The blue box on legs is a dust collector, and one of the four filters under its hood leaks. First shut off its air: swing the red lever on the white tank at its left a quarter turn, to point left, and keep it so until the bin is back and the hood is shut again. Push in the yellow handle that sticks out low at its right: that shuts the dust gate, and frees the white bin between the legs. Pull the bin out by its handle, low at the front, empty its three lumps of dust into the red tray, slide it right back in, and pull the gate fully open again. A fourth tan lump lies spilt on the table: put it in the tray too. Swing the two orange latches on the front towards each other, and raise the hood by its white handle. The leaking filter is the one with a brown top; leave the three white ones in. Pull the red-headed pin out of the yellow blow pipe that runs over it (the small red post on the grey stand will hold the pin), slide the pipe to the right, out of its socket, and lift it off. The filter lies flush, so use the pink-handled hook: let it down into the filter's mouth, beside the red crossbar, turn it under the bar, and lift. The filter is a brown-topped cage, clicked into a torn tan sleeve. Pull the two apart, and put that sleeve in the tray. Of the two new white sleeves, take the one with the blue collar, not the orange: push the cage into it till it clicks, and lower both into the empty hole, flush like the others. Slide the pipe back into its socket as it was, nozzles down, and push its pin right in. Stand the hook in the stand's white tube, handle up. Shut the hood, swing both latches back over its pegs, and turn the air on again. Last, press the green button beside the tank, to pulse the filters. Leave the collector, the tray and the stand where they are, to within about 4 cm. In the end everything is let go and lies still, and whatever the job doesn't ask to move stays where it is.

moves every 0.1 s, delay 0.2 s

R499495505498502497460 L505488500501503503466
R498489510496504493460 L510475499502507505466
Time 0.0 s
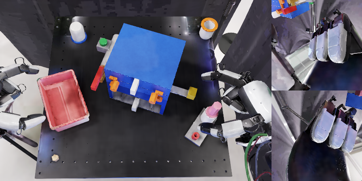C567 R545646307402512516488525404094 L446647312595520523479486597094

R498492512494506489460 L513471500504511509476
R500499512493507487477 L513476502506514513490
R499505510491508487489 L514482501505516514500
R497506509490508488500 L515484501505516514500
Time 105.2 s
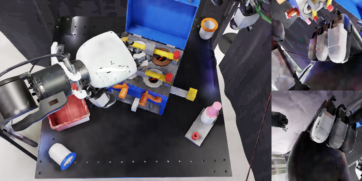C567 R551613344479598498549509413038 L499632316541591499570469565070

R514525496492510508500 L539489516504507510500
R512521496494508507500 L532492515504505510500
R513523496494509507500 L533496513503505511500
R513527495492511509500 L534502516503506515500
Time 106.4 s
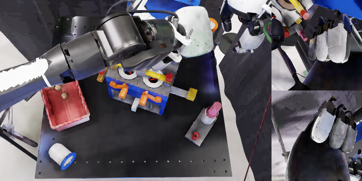C567 R560630341459591488526499403038 L526631332499600505586498550070

L504508504
L503506502
L502506502
L500508502
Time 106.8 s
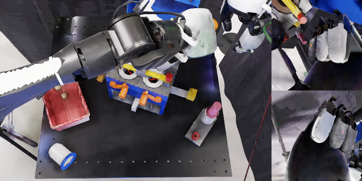C567 R560630341459591488526499403038 L528635333497600505587500550070

L500507502
L500507502
L500504502
L500501502
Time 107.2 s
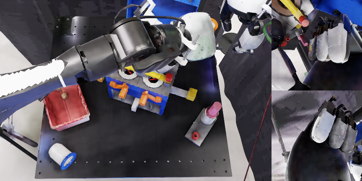C567 R560630341459591488526499403038 L528638333496600505587501550070

L500499502
L500499502
L500499502
hold
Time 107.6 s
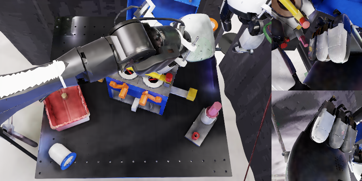C567 R560630341459591488526499403038 L528639333496600505587500550070

hold
hold
hold
L500500500500500500460
L500500500500500500460
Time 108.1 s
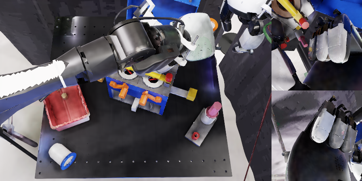C567 R560630341459591488526499403038 L528639334497600506587500550070

L500500500500500500460
L500500500500500500460
L500500500500500500468
L500500500500500500483
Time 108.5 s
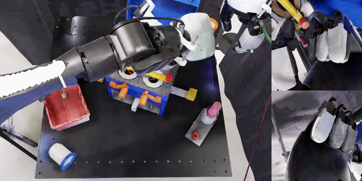C567 R560630341459591488526499403038 L528639334497600506587500550027

L500500500500500500490
L500500500500500500490
L500500500500500500490
hold
hold
L499500499
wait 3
L499498500
L500497500
L500492500
L499487500
L501475496
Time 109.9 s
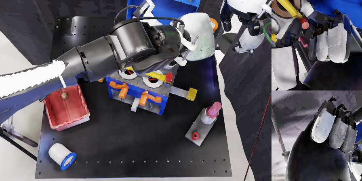C567 R560630341459591488526499403038 L528638334497600505587500550013

L504466492
L509471481
L513480470501499500490
L513489469
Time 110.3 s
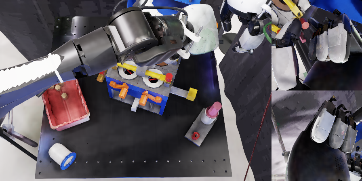C567 R560630341459591488526499403038 L528630332496600505586501551013

L511505471
L511517473501500501490
L510525472
L507521479
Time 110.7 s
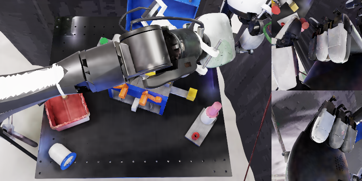C567 R560630341459591488526499403038 L533627322498600505585499553013

L508521480502501501490
L509524479501499500490
L510528476502500501490
L507521480
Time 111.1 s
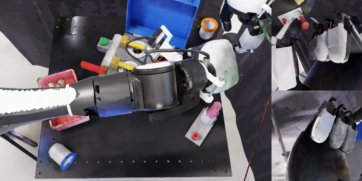C567 R560630341459591488526499403038 L536635314498600505583499555013

L507520481501501502491
L508524480
L510528477501499501491
L508522480
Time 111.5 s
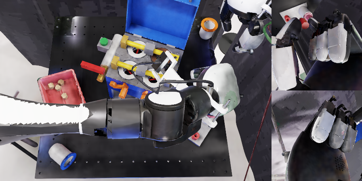C567 R560630341459591488526499403038 L539644307497600505583500556013

L507520482
L507520484
L506520485501500500491
L506520484
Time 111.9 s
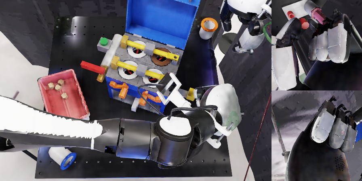C567 R560630341459591488526499403038 L541653300496600505582500557013

L505514488
L503510494
L502509497
L501510498
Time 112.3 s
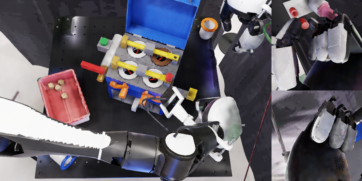C567 R560630341459591488526499403038 L543659296496600505582500557013

L501509498
L501509499
L501508499
L501509499
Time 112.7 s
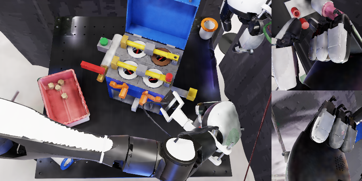C567 R560630341459591488526499403038 L544662295496600505582500557013

L501506499
L501503499
hold
hold
